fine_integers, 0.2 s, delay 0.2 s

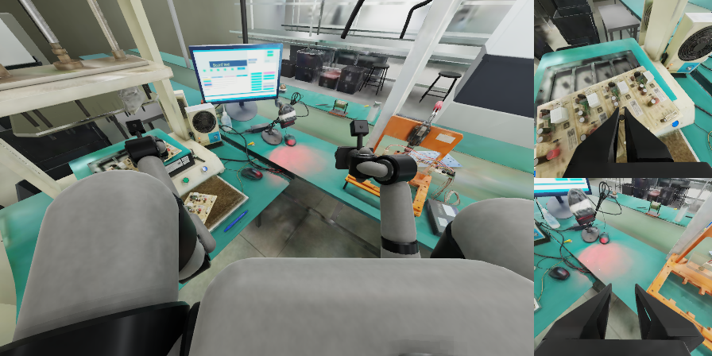R 533 -199 218, 87 0 -50, 0 -100 0, 36. L 566 499 190, 67 48 -56, 55 -83 -6, 8. Base. Camera 63 59 585, 70 1 -72, 1 -100 0
53262,-19888,21801,27203,41,15689,3603,56609,49896,19028,-24308,-6927,-12558,764,0,0,0

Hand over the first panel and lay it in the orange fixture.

53265,-19871,21799,27203,43,15692,3550,54110,45146,19607,-24349,-4503,-13535,0,-11,-1,2
